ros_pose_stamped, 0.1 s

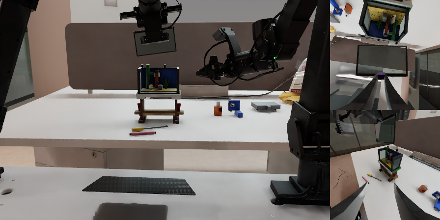R 348 -135 176, 52 82 -25, 83 -55 -6, 59. L 435 21 297, 84 2 -55, -10 99 -12, 14. Camera -474 -85 264, 97 8 -23, 8 -100 0
right_pose: {position: {x: 0.3484, y: -0.1347, z: 0.1764}, orientation: {x: -0.705, y: -0.358, z: -0.528, w: 0.311}}
right_gripper: {position: 0.0591}
left_pose: {position: {x: 0.4352, y: 0.0205, z: 0.2970}, orientation: {x: -0.073, y: 0.876, z: -0.030, w: 0.475}}
left_gripper: {position: 0.0140}

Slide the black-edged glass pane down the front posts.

right_pose: {position: {x: 0.3484, y: -0.1349, z: 0.1765}, orientation: {x: -0.705, y: -0.358, z: -0.528, w: 0.311}}
right_gripper: {position: 0.0603}
left_pose: {position: {x: 0.4355, y: 0.0073, z: 0.2718}, orientation: {x: -0.016, y: 0.865, z: 0.012, w: 0.501}}
left_gripper: {position: 0.0000}
